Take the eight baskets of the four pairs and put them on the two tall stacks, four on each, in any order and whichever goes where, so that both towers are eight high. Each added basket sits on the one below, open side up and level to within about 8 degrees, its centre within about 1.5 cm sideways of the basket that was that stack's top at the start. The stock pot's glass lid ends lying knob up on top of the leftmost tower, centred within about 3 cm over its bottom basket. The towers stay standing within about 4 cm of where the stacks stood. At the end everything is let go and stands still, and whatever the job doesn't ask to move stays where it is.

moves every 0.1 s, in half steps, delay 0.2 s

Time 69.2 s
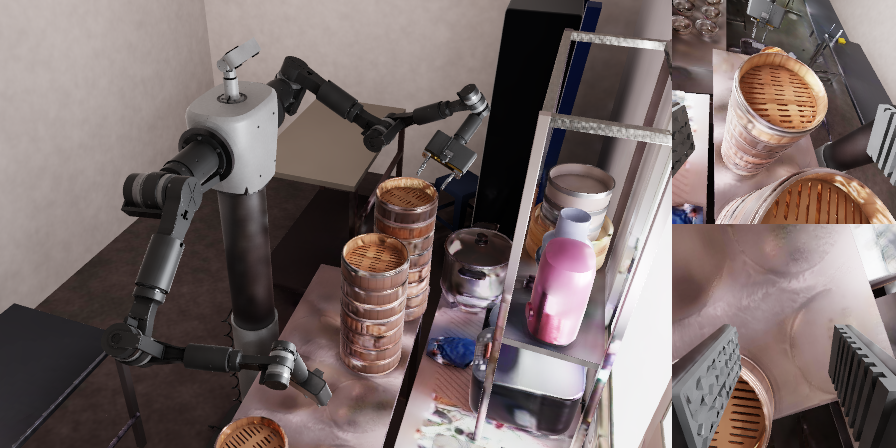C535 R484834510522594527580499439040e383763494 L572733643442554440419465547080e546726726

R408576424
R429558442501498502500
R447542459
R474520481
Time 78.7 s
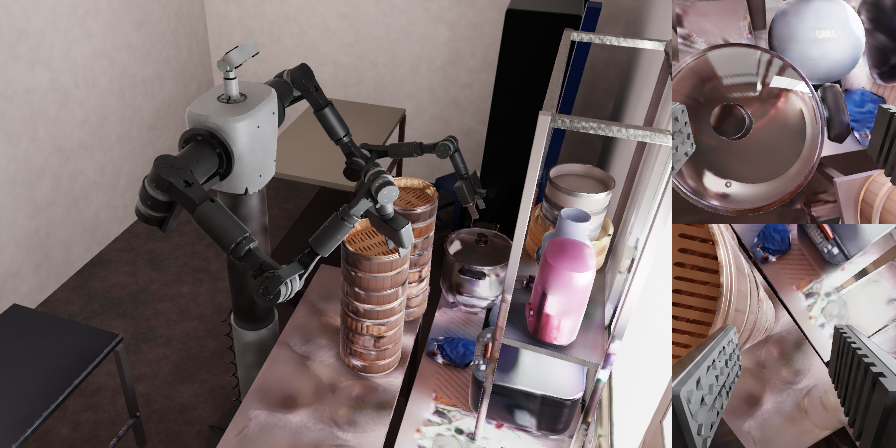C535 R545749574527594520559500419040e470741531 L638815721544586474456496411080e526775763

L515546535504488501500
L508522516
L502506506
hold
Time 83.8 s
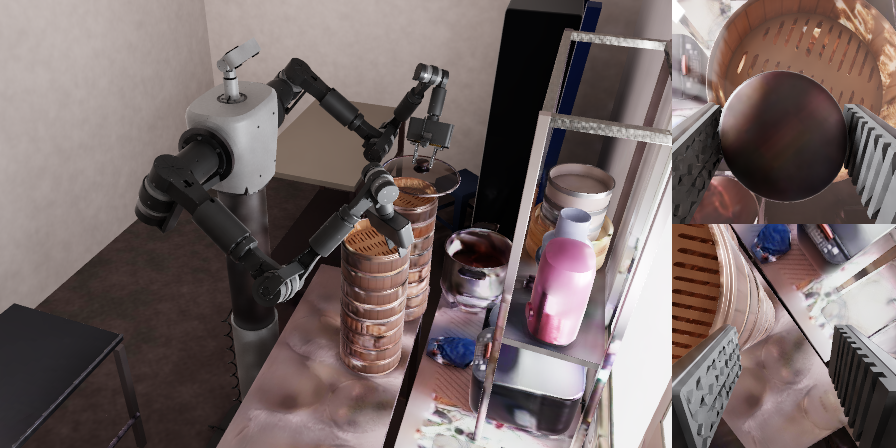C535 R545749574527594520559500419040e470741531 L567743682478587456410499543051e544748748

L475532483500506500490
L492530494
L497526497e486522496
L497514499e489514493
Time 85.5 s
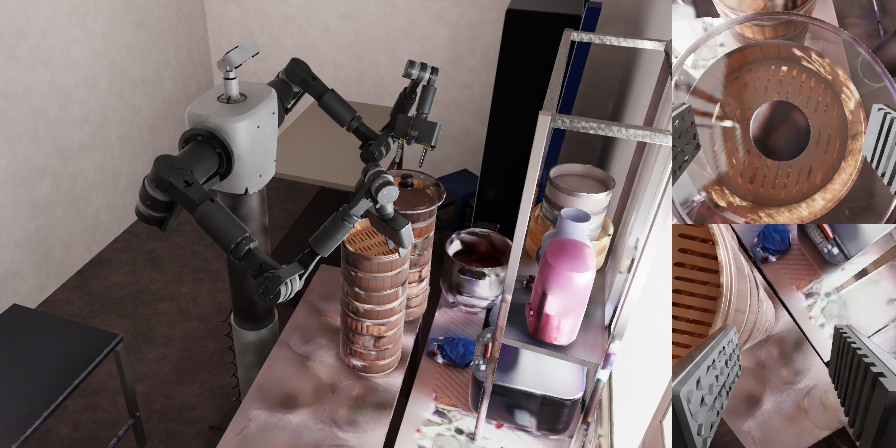C535 R545749574527594520559500419040e470741531 L560735678475587457413499549075e544745740

L525488542
L514494523
L505498507e498500494
Le497502491
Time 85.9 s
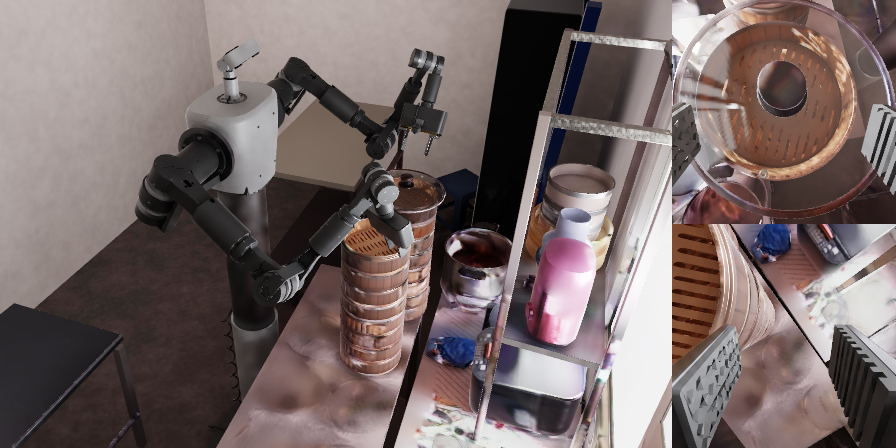C535 R545749574527594520559500419040e470741531 L565731686475587457413499549075e547741744

hold
hold
hold
hold
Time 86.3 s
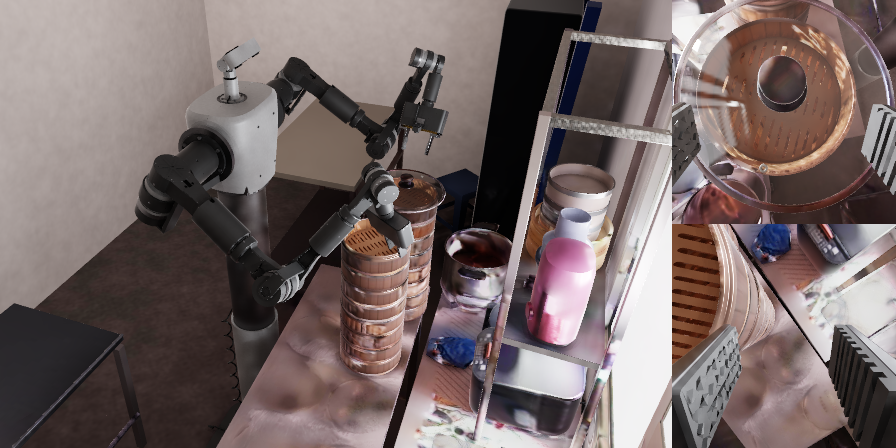C535 R545749574527594520559500419040e470741531 L565731687475587457413499549075e547740744

hold
hold
hold
hold
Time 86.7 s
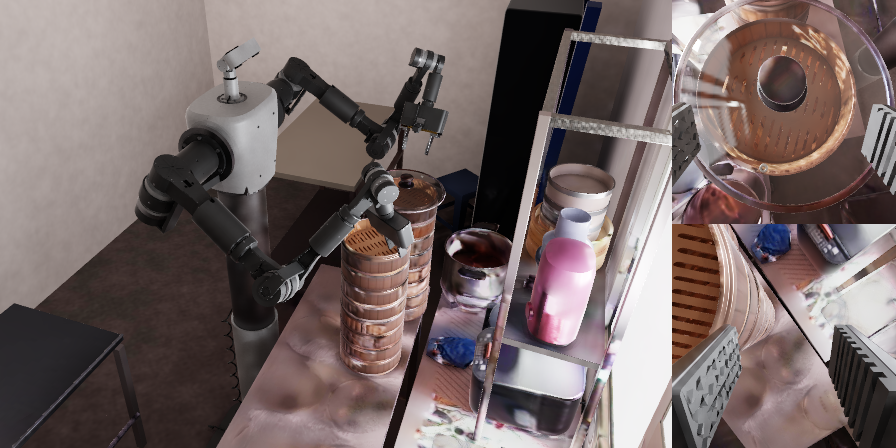C535 R545749574527594520559500419040e470741531 L565731687475587457413499549075e547740744

hold
hold
hold
hold
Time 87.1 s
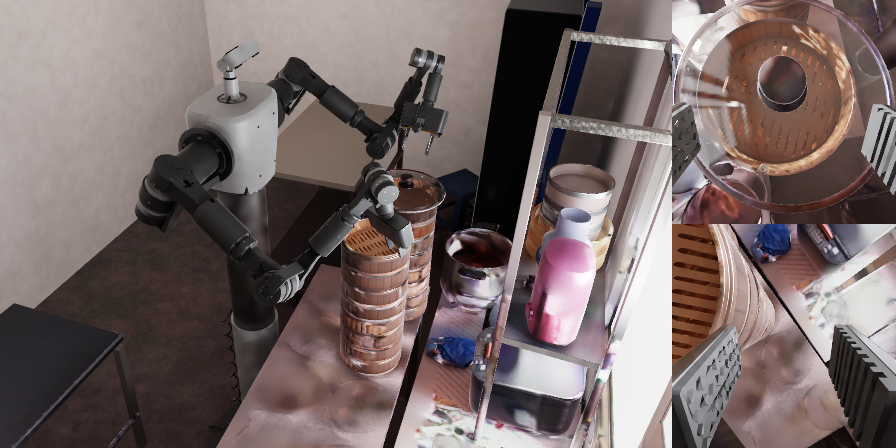C535 R545749574527594520559500419040e470741531 L565731687475587457413499549075e547740744

hold
hold
hold
hold
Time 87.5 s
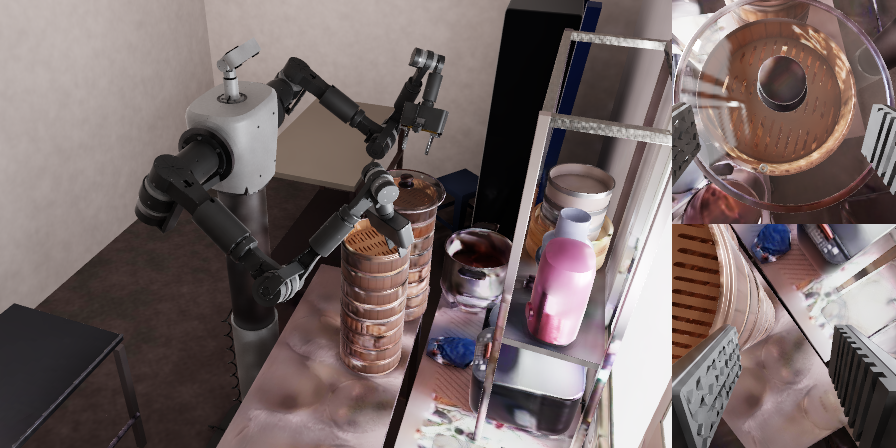C535 R545749574527594520559500419040e470741531 L565731687475587457413499549075e547740744

done
